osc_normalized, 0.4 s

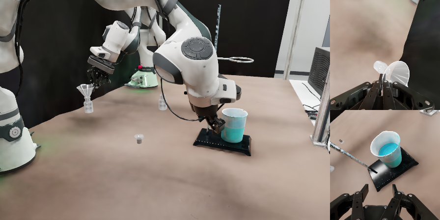R 593 -217 108, 0 60 -80, 81 -47 -35, 64. L -34 -46 128, -45 -21 -87, -80 -34 49, 3. Camera 712 -914 430, -35 87 -36, 93 37 0

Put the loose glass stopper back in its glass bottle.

[-0.336, -0.040, 0.030, -0.242, 0.243, -0.304, -0.45, 0.011, -0.005, 0.259, -0.002, 0.046, -0.003, 1.00]
